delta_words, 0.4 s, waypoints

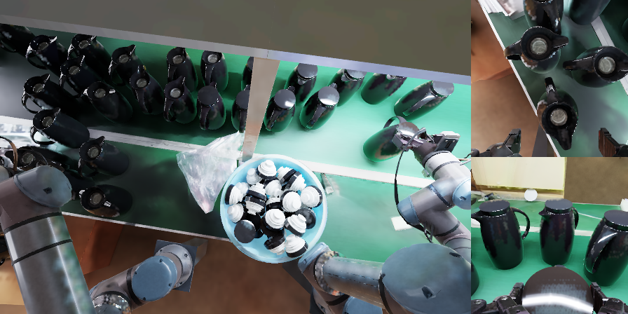R 603 787 300, 5 61 79, 100 0 -6, 78. L -503 665 77, 1 100 1, 59 -1 81, 87. Camera 1001, 0 97 26, 100 0 0

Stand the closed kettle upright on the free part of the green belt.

R down 12 near 2 tipleft 1 close 17 L right 0 open 1
